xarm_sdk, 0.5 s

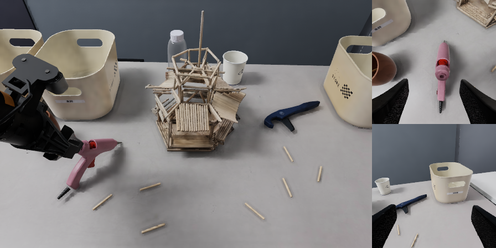R 178 -338 199, 97 -22 -10, -23 -97 -6, 100. L 274 224 132, 50 -15 -85, -46 -88 -11, 66. Camera -18 -2 463, 71 0 -71, 2 -100 1
right.set_servo_cartesian([177.7, -338.3, 198.7, -147.6, -83.1, -45.3])
right.set_gripper_position(850)
left.set_servo_cartesian([274.3, 223.6, 132.0, -172.4, -30.7, -31.3])
left.set_gripper_position(564)

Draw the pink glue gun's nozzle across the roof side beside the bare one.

left.set_servo_cartesian([281.2, 207.4, 121.7, -175.9, -28.1, -30.9])
left.set_gripper_position(551)
